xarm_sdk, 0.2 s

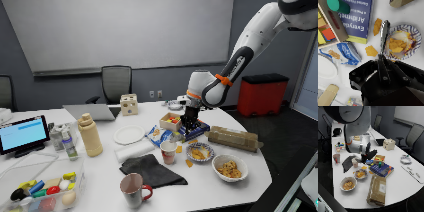R 547 83 122, 9 15 -98, -99 -7 -11, 7. Camera 18 590 630, 77 -48 -42, -56 -83 -7
arm.set_servo_cartesian([547.2, 82.7, 122.4, -173.8, 8.4, -85.0])
arm.set_gripper_position(64)

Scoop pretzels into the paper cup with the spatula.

arm.set_servo_cartesian([543.7, 78.4, 127.1, -172.4, 6.8, -85.8])
arm.set_gripper_position(3)
